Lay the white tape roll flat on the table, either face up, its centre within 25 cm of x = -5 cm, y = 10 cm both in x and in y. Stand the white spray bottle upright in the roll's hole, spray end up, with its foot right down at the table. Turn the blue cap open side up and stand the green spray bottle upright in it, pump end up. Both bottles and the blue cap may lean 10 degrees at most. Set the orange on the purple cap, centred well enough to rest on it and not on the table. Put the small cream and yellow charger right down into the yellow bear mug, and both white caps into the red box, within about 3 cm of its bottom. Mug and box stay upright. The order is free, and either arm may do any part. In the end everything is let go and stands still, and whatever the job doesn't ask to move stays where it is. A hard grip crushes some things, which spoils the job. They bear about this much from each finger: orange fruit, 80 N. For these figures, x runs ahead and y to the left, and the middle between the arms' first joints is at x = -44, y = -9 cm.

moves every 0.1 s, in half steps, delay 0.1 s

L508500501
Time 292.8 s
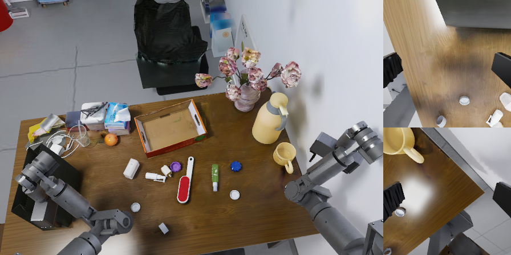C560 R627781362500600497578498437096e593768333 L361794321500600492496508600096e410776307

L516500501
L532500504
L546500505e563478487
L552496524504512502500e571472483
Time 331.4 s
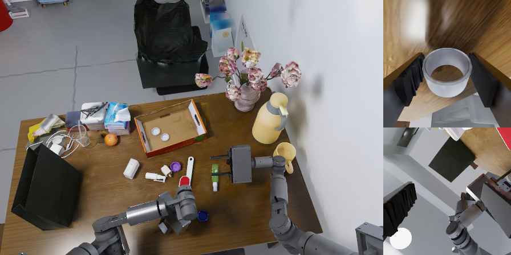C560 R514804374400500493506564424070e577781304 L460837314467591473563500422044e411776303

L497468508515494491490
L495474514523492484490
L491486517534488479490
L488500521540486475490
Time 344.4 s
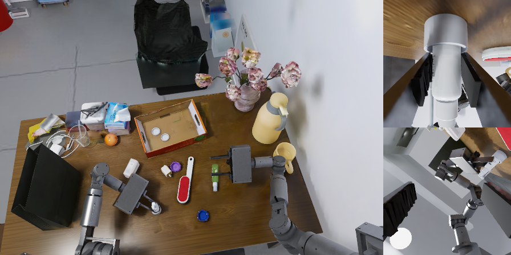C560 R514804374400500493506564424070e577781304 L450834336578550463543500590027e392795284

hold
hold
L500500498500500502529
L500500498500500502529
L500500500500500500509
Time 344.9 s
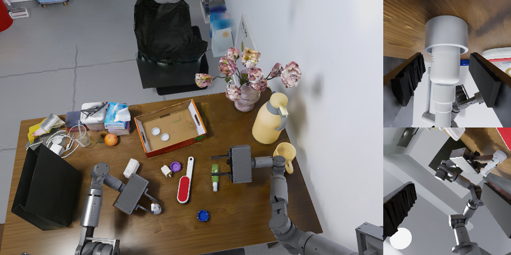C560 R514804374400500493506564424070e577781304 L450834336578551463543500590051e392795284

hold
hold
hold
L494494504
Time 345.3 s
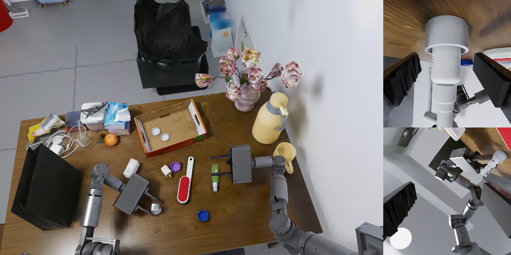C560 R514804374400500493506564424070e577781304 L450834335578551463543500590056e392795284

L485486507
L471472516
L460460521
L456450525
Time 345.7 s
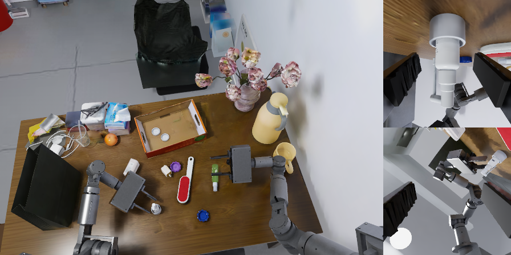C560 R514804374400500493506564424070e577781304 L445830338578551463543500590056e390794286

L452442524
L454434525
L458430525
L468446520e504482532
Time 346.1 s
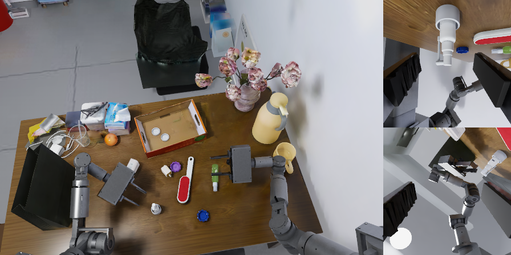C560 R514804374400500493506564424070e577781304 L435816342578551463543500590056e387792293

L479466512e508486523
L492482505
L500496502
hold
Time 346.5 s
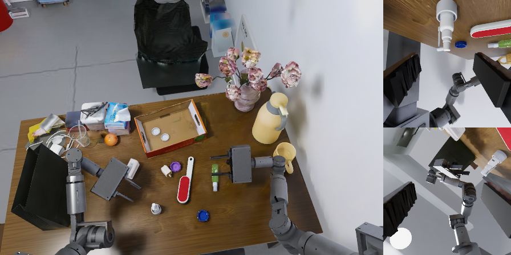C560 R514804374400500493506564424070e577781304 L431810345578551463543500590056e388789297

hold
L506502506502502504500
L509504515505504508500
L520506530515510517500
L531508542522514528500
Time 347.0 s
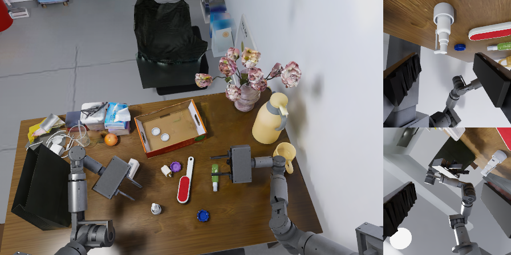C560 R514804374400500493506564424070e577781304 L433811347574556463545499589056e389788299

L540508555525516534500
L547512564529518538500
L547510564531520538500
L545508564531520538500
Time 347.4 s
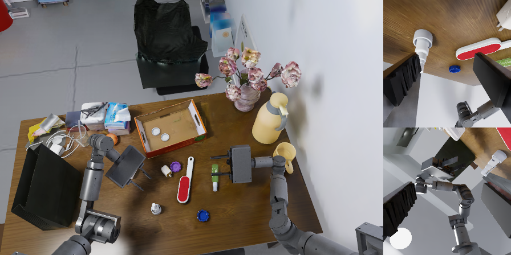C560 R514804374400500493506564424070e577781304 L442813360551580470557495582056e395779308

L545510566531518538500
L547510566529518538500
L545510562527518536500e565446521
L544512559527518536500
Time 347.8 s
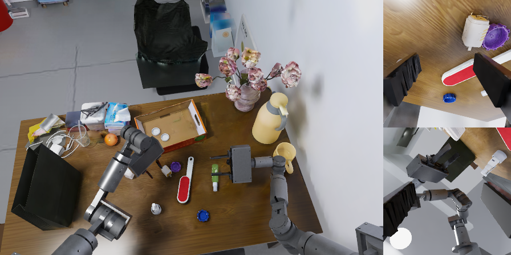C560 R514804374400500493506564424070e577781304 L452817374521597485569496572056e406768315

L535524543522514528500
L524536532516510521500
L513540515507506511500
L506542504502504504500
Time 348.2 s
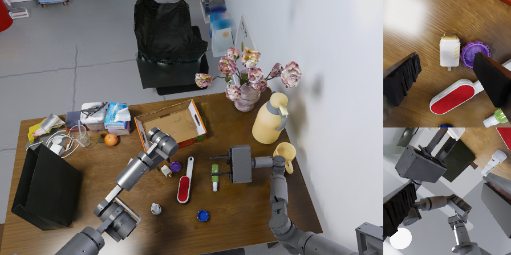C560 R514804374400500493506564424070e577781304 L458823383502600499576499565056e416761316

L500532502
L498518500
L500508500
hold
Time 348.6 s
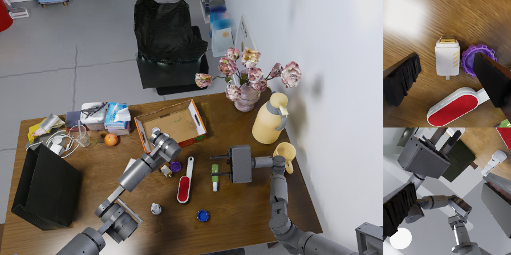C560 R514804374400500493506564424070e577781304 L459829384500600500577500564056e417761316

hold
hold
L500506500
L500512502
L498520502502498500500
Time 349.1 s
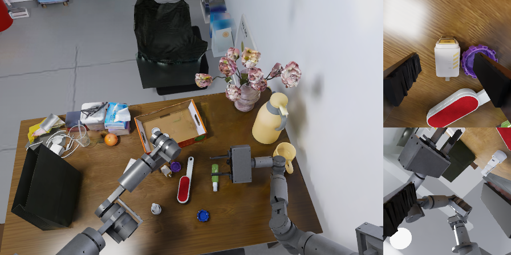C560 R514804374400500493506564424070e577781304 L459830384500600500577500564056e417761316

L500526502
L500524498
L498520498
L498514500
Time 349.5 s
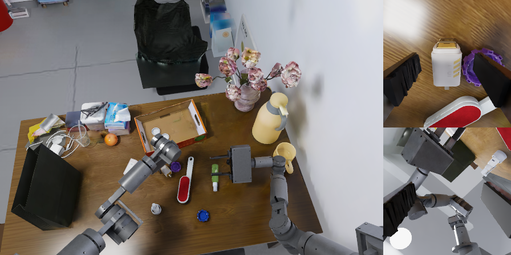C560 R514804374400500493506564424070e577781304 L459834384500600501576499565056e417762315

L500508500
L500504500500500500468
L500502500500500500468e492496505
L500500500500500500490e492496505
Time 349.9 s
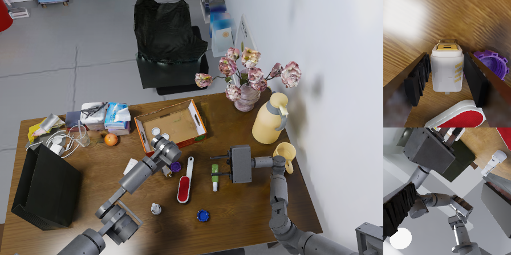C560 R514804374400500493506564424070e577781304 L459836384500600501576499565033e417762315

L498500502500500502492
L500502500500500500492
L500500500500500500492
hold
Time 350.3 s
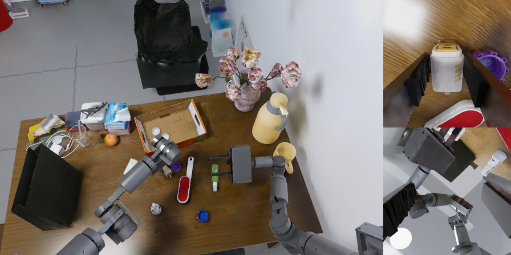C560 R514804374400500493506564424070e577781304 L459836384500600501576499565032e417761315

hold
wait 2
R500500496504500498500 L500494500
R501500492506500494500 L500486500
R501498486513502489500 L506472496498498498490
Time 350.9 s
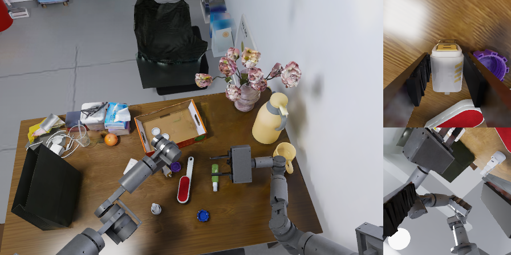C560 R514804374400502493507566425070e576781303 L459835384500600500576500565032e417761316

R500496480519504483500 L513460493496496496490
R498496472528506478500 L533452482491486491490
R499494466532506474500 L550448472485478487490
R499494462532504472500e488518427 L569450461477470482490
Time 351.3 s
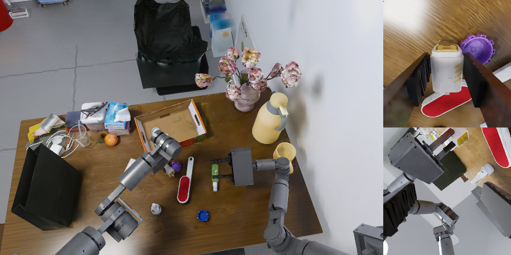C560 R515803369401517498514576437070e571782293 L464826381505600495571500571032e418758317

R501494464534504471500e498522422 L586452452473462480490
R501496464534506471500 L592450449472460478490
R499496464534506473500 L590454449472462478490
R500494468528504476500 L582458452475466480490
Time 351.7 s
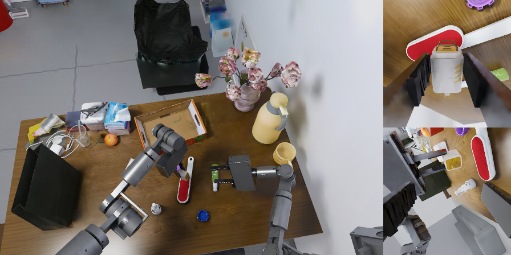C560 R515802362408538510530586458070e569785277 L482816370524595478548508587032e423754317

R500496474521502482500e530526448 L569464459479470482490
R499498484515502489500e545532463 L546478473485480489490e494506498
R501504486509500493500 L527486484490488493490e490502505
R500500494504500496500 L510494495496494498490
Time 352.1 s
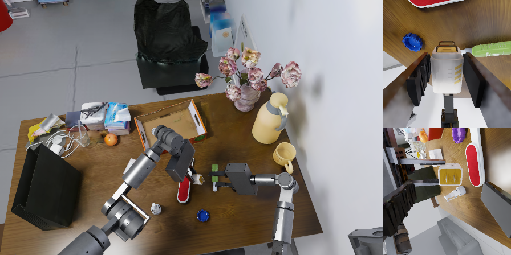C560 R515801357413546519540587470070e572789267 L495809362540587472532516593032e425755316

Re510506497
Re510506499
hold
hold
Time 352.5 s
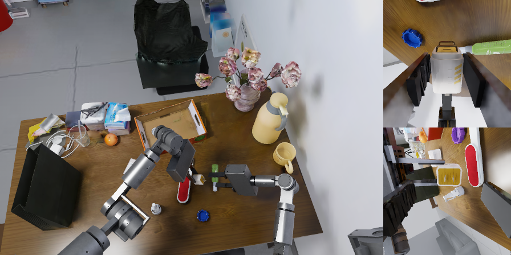C560 R515801357414547519541587471070e574790266 L496809362541587471530517594032e424755316

hold
R492506501
R484510503
R465518507e518510505
R451526510500498500500e521512512
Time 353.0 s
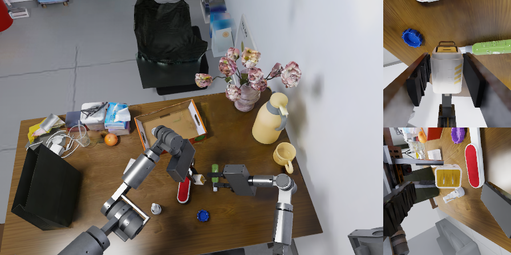C560 R512802358414547519540587471070e573790266 L496809362541587471530517594032e424755316

R455528507498496500500
R459522507
R469514506
R480510502e523512510
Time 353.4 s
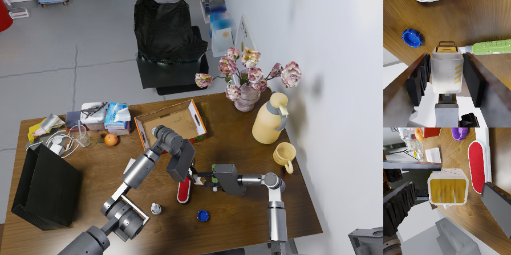C560 R503808360413547518541586471070e575791268 L496809362541587471530517594032e424755316

R486508503e531518510
R494510502
R498504500500498500461
R500500500500498500461
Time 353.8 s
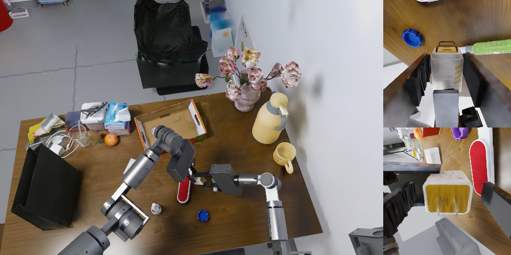C560 R500809360413547517541586471058e578793269 L496809362541587471530517594032e424755316

R500498500500500500486
R500500500500500500492
R500502500500500500492
R500500500500500500492
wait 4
L500500500500500500518
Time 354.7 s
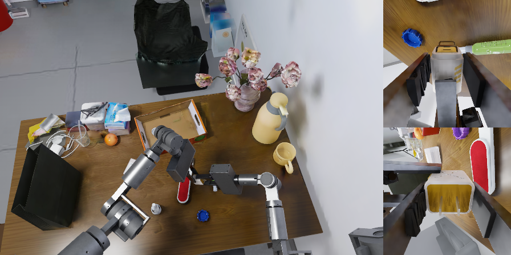C560 R500809360413547517541587471040e578793270 L496809362541587471531517594032e424755316

L500500500500500500518
L500500500500500500506
hold
hold
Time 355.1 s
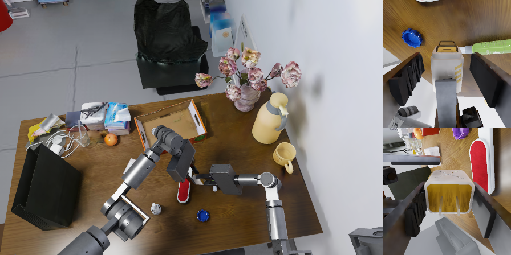C560 R500809360413547517541587471040e578793270 L496809362541587471531517594049e424755316

hold
R502500500 L494490504
R502498498 L490480505
R520494498498504500490 L483464513
R538490497494508498490e529514492 L479452518
R566490499488518493490e533516484 L483460515
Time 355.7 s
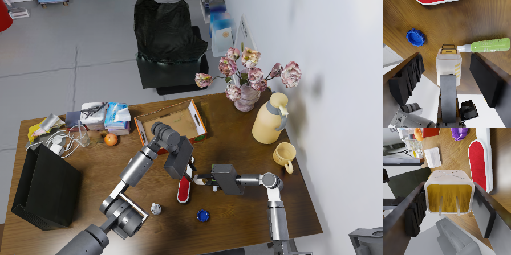C560 R503808360414547518540586469040e579793269 L493803364541587471531517594049e423754318

R588490499485526489490 L487472511
R606490504479534486490 L494486506e483492515
R614492507475540486490 Le481496511
R613494513475542486490 L496502502
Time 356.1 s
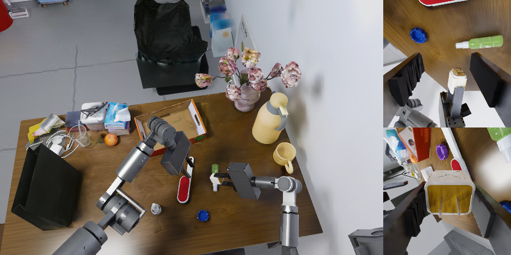C560 R527806360426560530537574444040e584795266 L491798365541587471531517594049e421751320

R613496519475542486490e517506517
R614496527475542486490e519506538
R614500531475542484490
R610500536475542484490
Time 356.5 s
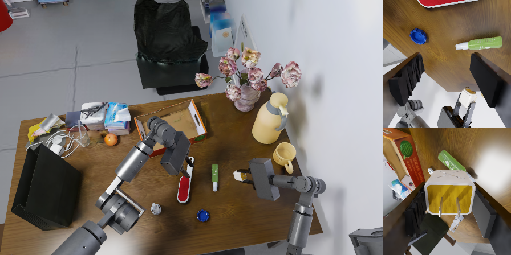C560 R549806364443573537525559423040e586796271 L491798366541587471531517594049e420751321

R609502542473544484490 Le487496509
R607504548473544486490 Le485496511
R604504554475542486490 L498502502
R604508560475542484490
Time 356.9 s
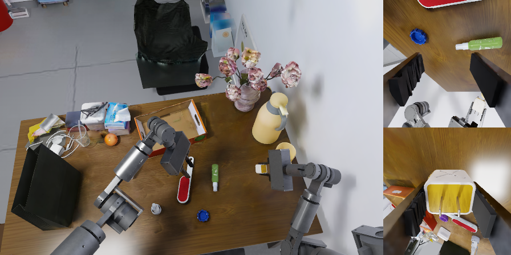C560 R573807373465587535502538408040e588794287 L491798366541587471531517594049e418751322

R599508564475542484490
R597512568475540486490
R591514571477540486490
R577512562479536488490 Le485496509
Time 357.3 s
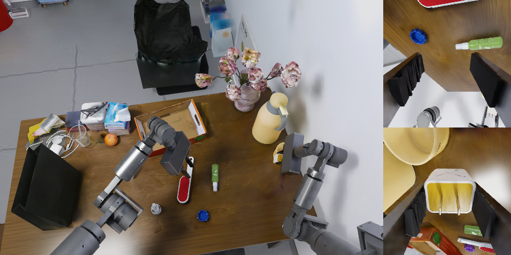C560 R595811387486596525475521405040e592788306 L491798366541587471531517594049e418751322

R566512557481528491490 Le485496509
R547506542488520493490 L496502502
R526502524494512496490e500478528
R511502511496506498490e495488514
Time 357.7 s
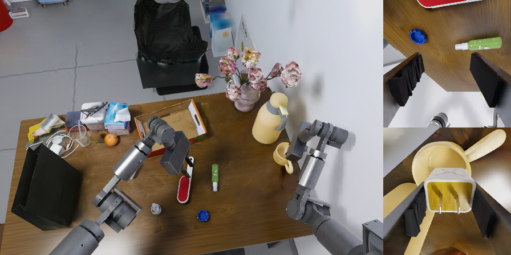C560 R607813398497599515458512410040e595781320 L491798366541587471530517594049e417751323

hold
hold
hold
hold
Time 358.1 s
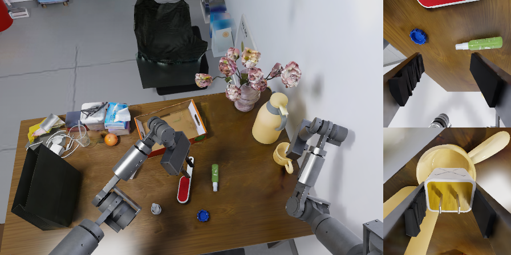C560 R608813399498599514456511411040e595780321 L491798366541587471531517594049e416751323

hold
R500512502
R500524504
R500544506
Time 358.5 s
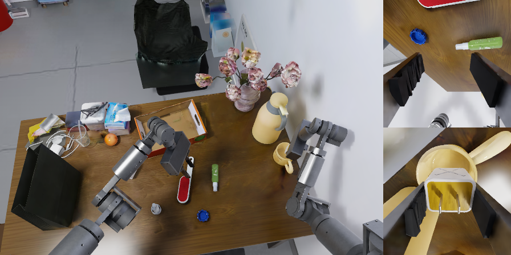C560 R608816399498599514456511411040e595781320 L491798366541587471531517594049e416751323

R499560510
R497564510
R497562508
R498548506
